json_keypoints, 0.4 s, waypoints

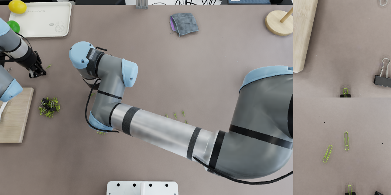R 484 171 17, 0 0 -100, -80 -60 0, 7. L 582 454 15, 0 0 -100, 98 18 0, 7. Camera 181 -11 785, 34 -1 -94, -1 -100 1
{"right": {"points": [484.2, 171.4, 136.6, 495.2, 179.2, 16.6, 473.6, 162.9, 16.6]}, "left": {"points": [581.7, 453.9, 135.5, 594.8, 456.7, 15.5, 568.4, 451.7, 15.5]}}

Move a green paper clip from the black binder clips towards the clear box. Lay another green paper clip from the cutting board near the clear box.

{"right": {"points": [465.0, 104.4, 203.7, 474.7, 113.2, 83.7, 455.4, 95.0, 83.8]}, "left": {"points": [562.9, 409.7, 203.4, 575.9, 410.9, 83.4, 549.6, 409.2, 83.4]}}
